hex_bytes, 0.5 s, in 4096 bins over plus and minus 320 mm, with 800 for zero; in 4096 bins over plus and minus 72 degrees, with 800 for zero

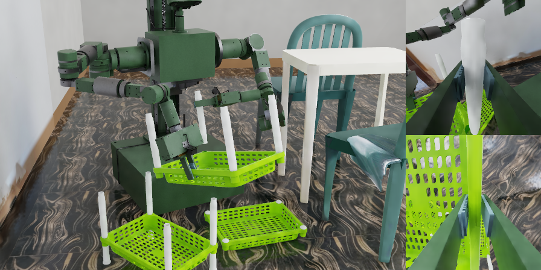R -34 639 1377, 34 91 -24, -66 5 -75, 17. L -20 510 1746, -97 10 -22, -18 36 92, 22. Camera 1111, 0 34 94, 100 0 0

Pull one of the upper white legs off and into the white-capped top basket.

7FE85680680E7FB808FFF8F086377A60F821805FFC
